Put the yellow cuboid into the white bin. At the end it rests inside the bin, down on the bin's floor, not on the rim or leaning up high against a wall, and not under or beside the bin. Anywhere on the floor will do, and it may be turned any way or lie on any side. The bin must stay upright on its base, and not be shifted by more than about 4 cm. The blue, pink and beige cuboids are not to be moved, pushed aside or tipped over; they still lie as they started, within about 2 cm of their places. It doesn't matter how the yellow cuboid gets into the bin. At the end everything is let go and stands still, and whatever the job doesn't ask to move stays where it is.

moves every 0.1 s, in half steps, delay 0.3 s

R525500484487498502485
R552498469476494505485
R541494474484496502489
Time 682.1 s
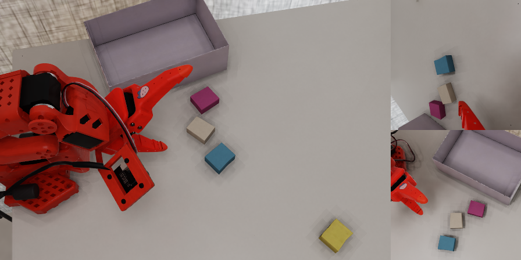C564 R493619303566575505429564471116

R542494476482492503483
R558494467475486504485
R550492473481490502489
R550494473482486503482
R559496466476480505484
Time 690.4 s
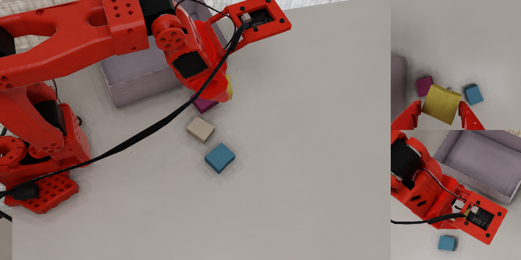C564 R505611317535593508537494407032

R462506536494464505490
R462508536492464503490
R463514538492464503490
R464516539494464502490
R464530539496466501490
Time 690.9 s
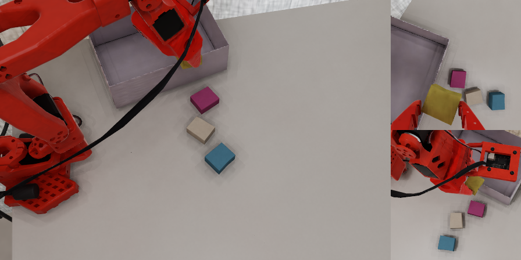C564 R495612330529595514568490428032

R466538538497470500490
R474532525497480502490
R485530514498488501490
R492534509498492501490
R492532503
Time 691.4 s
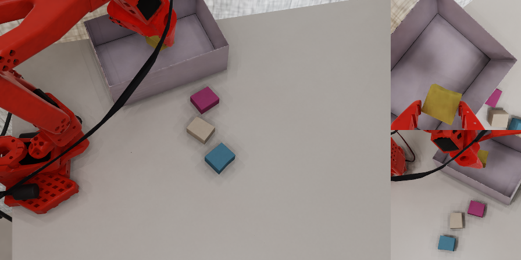C564 R487617339524595519585488449032

R494524502498496501490
R495520504
R496518501
R496516501498498501490
R496516501
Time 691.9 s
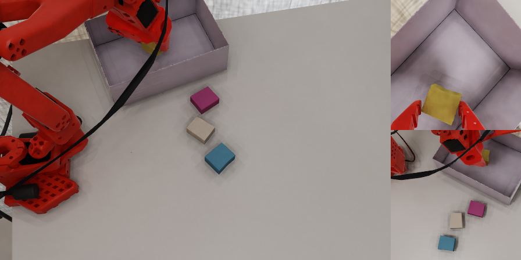C564 R485624341523595520588488455032

R497516502500498500490
R498514501
R499508498
hold
hold
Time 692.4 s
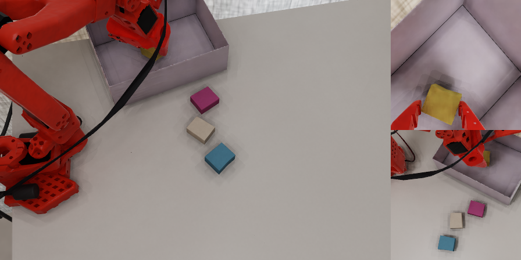C564 R485628342523595521589488457032

hold
R502500499498502501518
R503500498498502501518
R501486494500502500516
R496472491500502500505
R490448487
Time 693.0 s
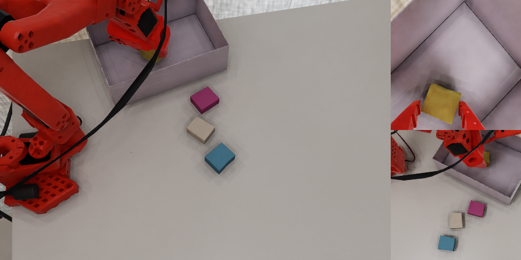C564 R485629342522595520589488457039

R486434485
R489432488
R490438490
R495464494
R500486497
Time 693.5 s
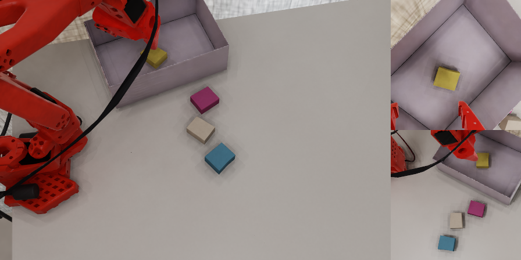C564 R481617339521596519590488457049

hold
hold
hold
hold
hold
hold
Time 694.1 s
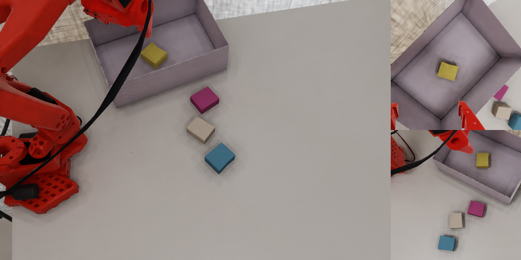C564 R481613338522596519590488457049

hold
hold
hold
hold
hold
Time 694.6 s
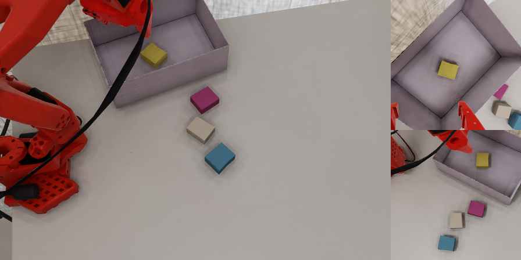C564 R480613338522596519590488457049

hold
hold
hold
hold
hold
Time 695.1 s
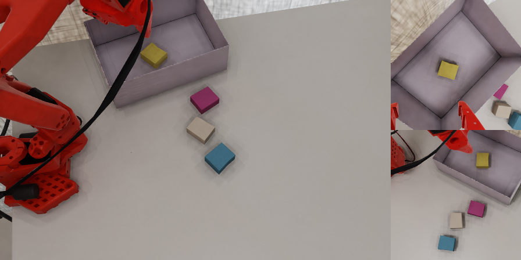C564 R480613338522596519590488457049

hold
hold
hold
hold
hold
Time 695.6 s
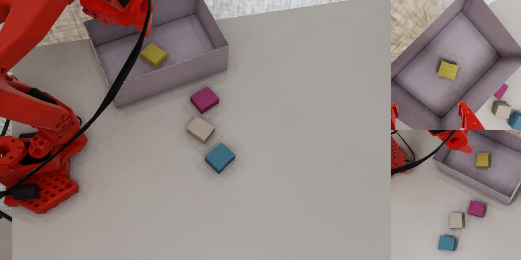C564 R480613338522596519590488457049

done
